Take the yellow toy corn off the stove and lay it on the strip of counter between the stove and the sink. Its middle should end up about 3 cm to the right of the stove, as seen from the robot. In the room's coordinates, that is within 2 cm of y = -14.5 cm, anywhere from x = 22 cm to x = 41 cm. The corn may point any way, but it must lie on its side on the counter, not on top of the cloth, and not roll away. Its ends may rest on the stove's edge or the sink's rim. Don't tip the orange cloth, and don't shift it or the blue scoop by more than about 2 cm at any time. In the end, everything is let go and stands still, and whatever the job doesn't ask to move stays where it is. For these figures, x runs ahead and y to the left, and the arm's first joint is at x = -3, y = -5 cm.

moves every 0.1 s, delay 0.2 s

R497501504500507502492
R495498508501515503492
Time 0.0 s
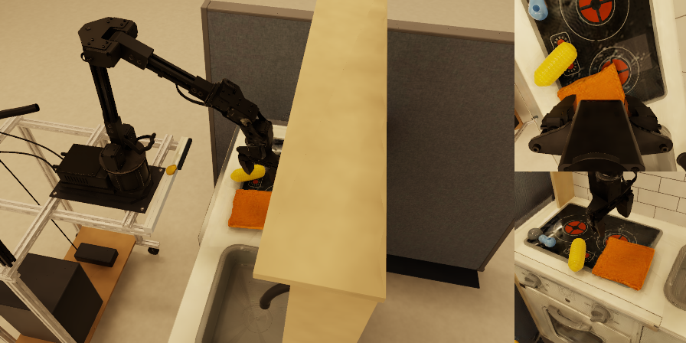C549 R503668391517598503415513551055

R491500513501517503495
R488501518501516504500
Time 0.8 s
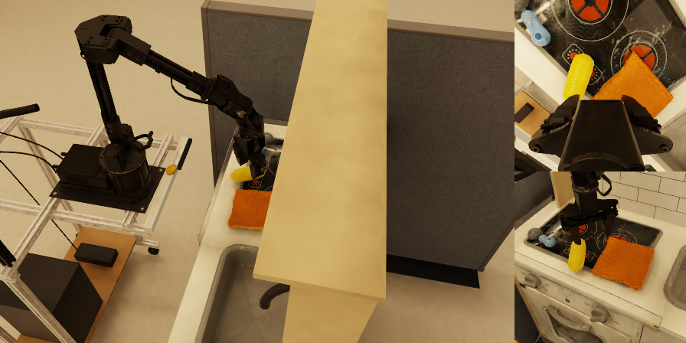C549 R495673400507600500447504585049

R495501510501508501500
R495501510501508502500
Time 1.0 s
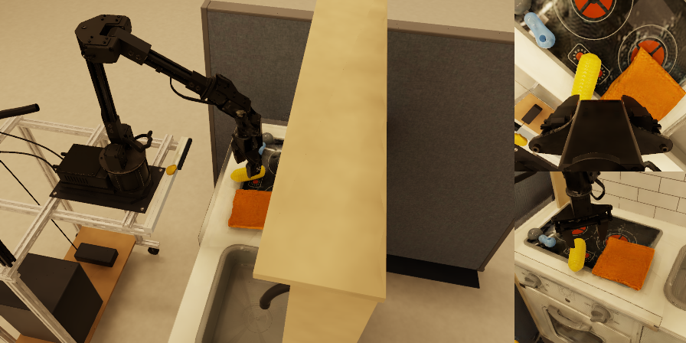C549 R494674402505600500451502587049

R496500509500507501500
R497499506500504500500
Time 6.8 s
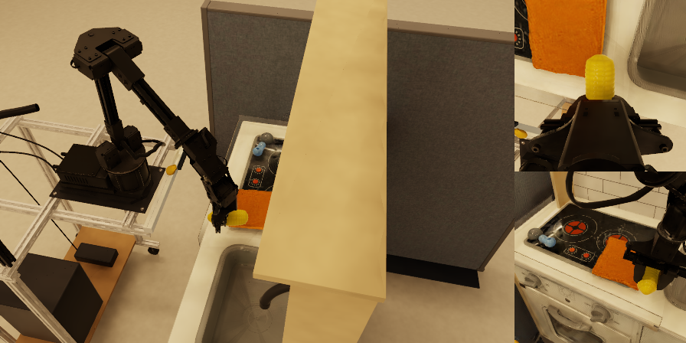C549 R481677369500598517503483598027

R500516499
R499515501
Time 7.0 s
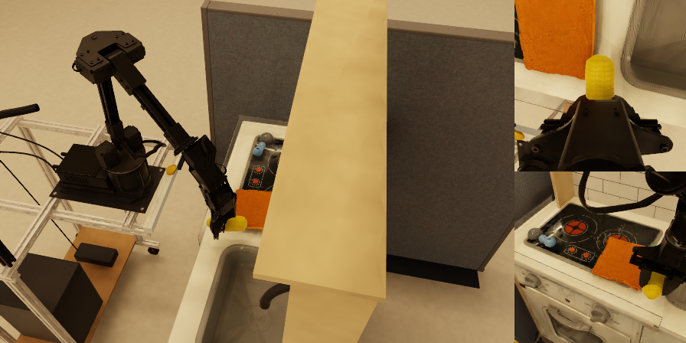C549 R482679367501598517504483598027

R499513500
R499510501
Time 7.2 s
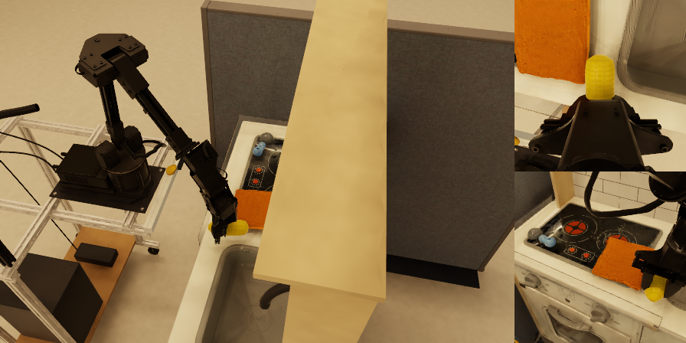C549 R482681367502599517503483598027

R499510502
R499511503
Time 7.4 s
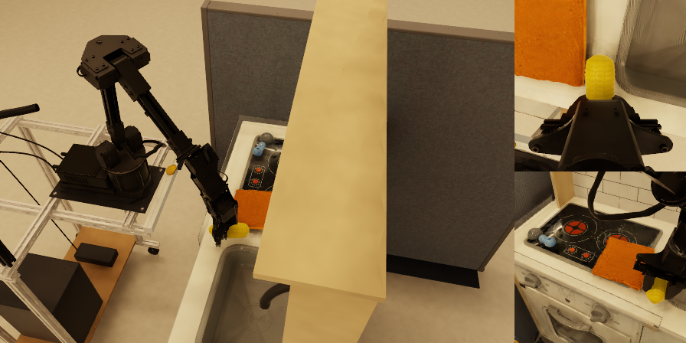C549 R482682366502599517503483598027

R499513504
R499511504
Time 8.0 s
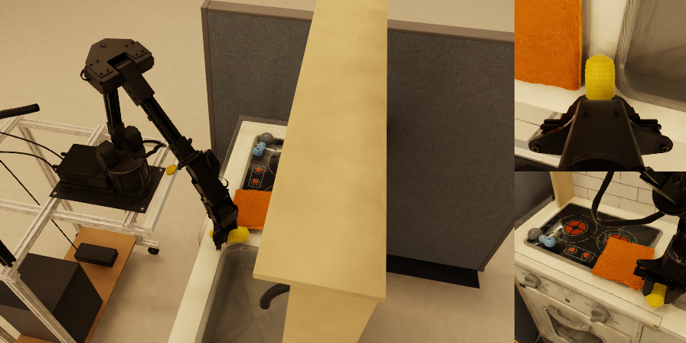C549 R482685366502598517504483598027

R499505503
R499503502
R499501501
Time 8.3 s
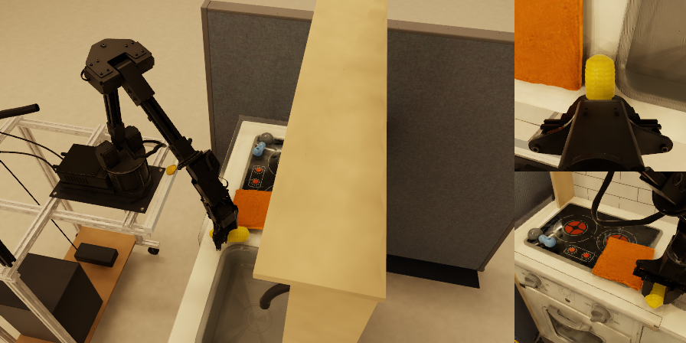C549 R482685367501598518504482598027

hold
hold
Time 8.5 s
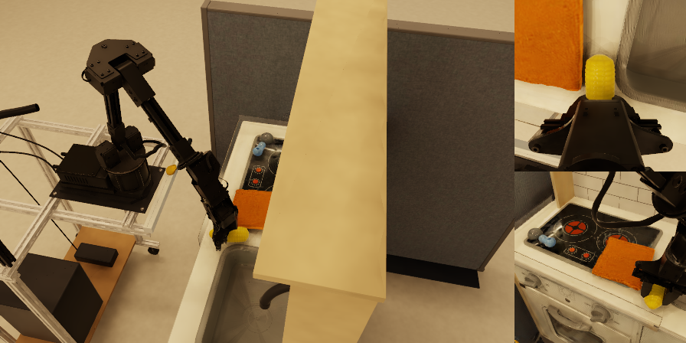C549 R482686367501598518504482598027

hold
R500500500500499500518
R500500500500500500517
R500500500500500501515
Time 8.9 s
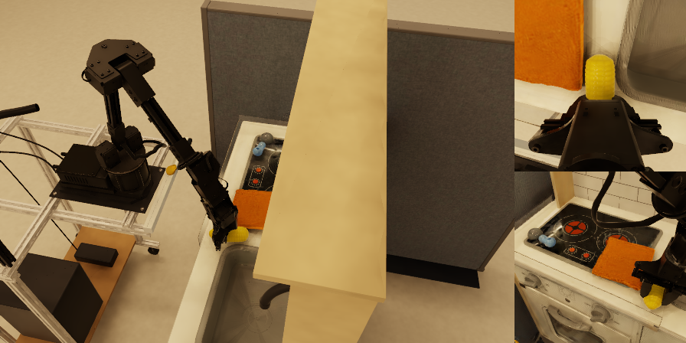C549 R482686367501598519504481598029

hold
hold
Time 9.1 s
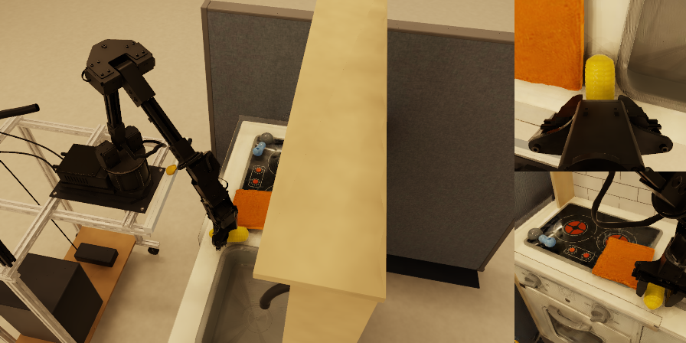C549 R482686367501598519503481598043

hold
hold
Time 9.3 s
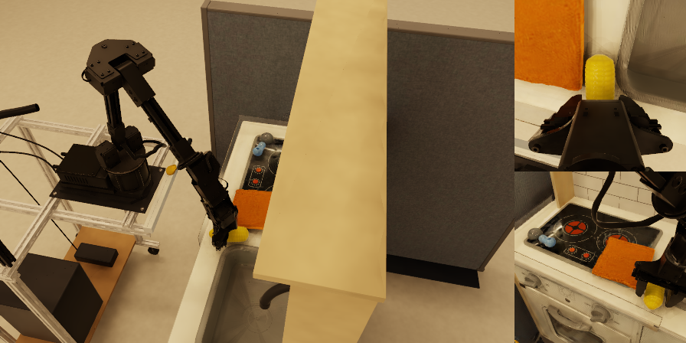C549 R481686367501598519503481598043

R500490499
R501479498
R500460503499500499512
R500444507498500498512
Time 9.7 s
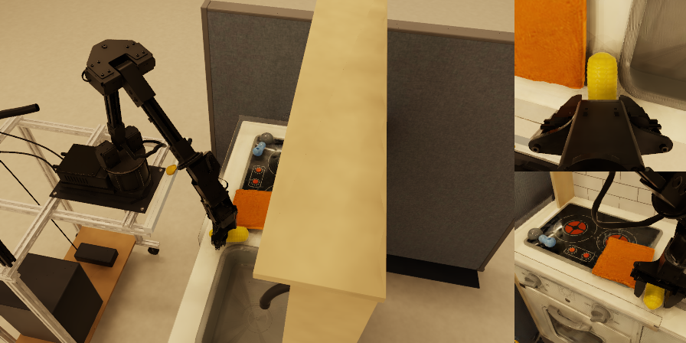C549 R480685369498597522503478597043

R501459504497499497507
R503482500496499497500
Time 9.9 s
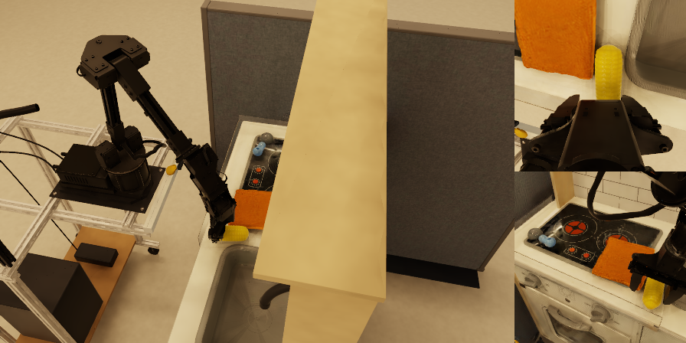C549 R479675370498597523505477597054

R502495499
R501497499
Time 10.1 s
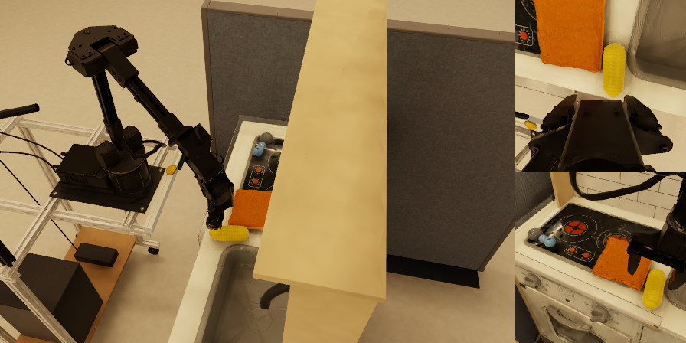C549 R480671370500598521504479598055

R501498499
R501497499
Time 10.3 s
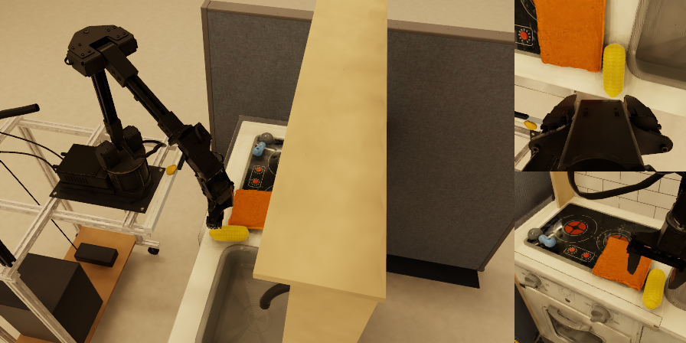C549 R480671370500598520504480598055

hold
hold
hold
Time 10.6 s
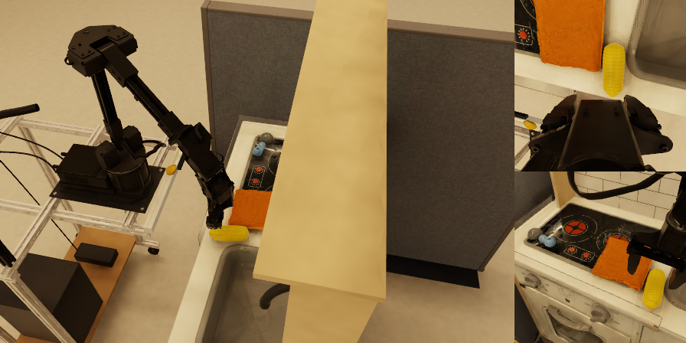C549 R480671370500598520504480598055

hold
hold
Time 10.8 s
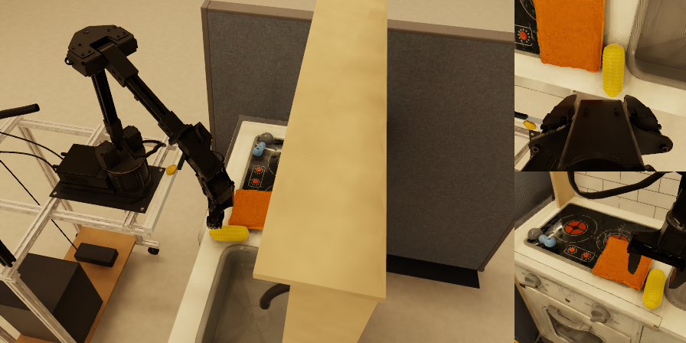C549 R480671370500598520504480598055

hold
hold
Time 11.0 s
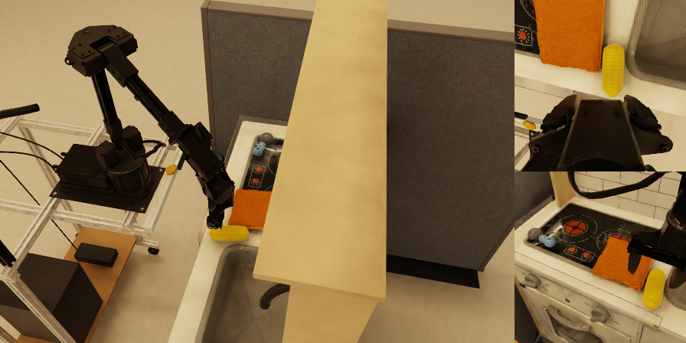C549 R480671370500598520504480598055

hold
hold
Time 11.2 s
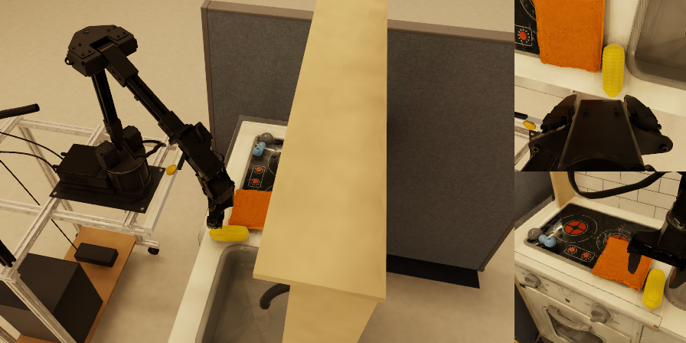C549 R480671370500598520504480598055

hold
hold
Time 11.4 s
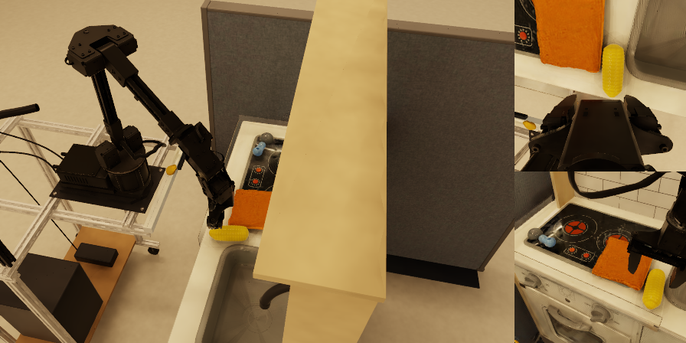C549 R480671370500598520504480598055

hold
hold
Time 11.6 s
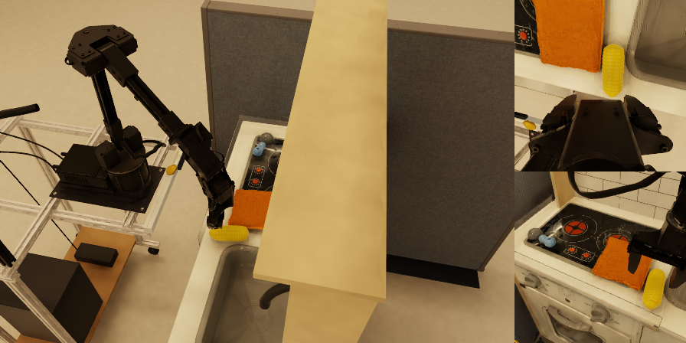C549 R480671370500598520504480598055

hold
hold
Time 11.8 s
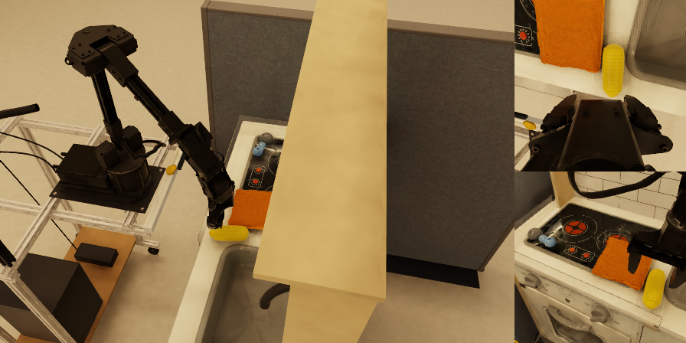C549 R480671370500598520504480598055

done
